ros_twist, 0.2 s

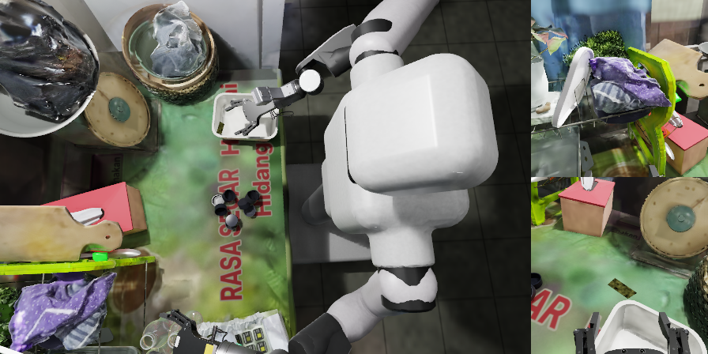R 313 -230 130, 89 24 -40, 32 -94 15, 70. L 466 324 309, 93 -24 -27, -26 -96 -4, 70. Camera 234 142 1041, -1 -21 -98, -100 5 0

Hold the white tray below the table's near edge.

right_twist: {linear: {x: -0.105, y: 0.078, z: -0.028}, angular: {x: 0.27, y: 0.03, z: -0.28}}
right_gripper: {position: 0.070}
left_twist: {linear: {x: 0.000, y: 0.000, z: 0.000}, angular: {x: 0.00, y: 0.00, z: 0.00}}
left_gripper: {position: 0.070}
